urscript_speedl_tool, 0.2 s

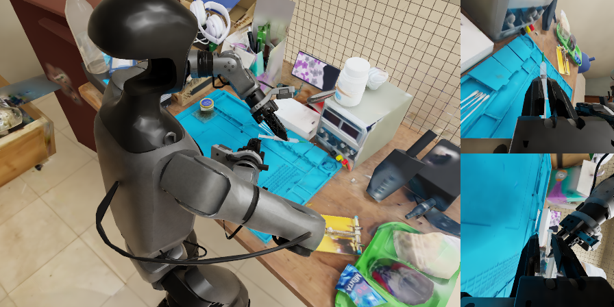R 59 618 573, 22 36 91, 7 -93 35, 20. L 131 611 594, 61 55 -57, -18 -61 -77, 9. Camera 688, 0 75 66, 100 0 0

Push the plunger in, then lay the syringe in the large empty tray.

speedl(in_tool([-0.027, 0.003, 0.065, -0.19, 0.08, -0.17]), a=5) # right
rq_move(190) # right
speedl(in_tool([0.042, 0.002, 0.040, 0.07, 0.16, 0.08]), a=5) # left
rq_move(255) # left
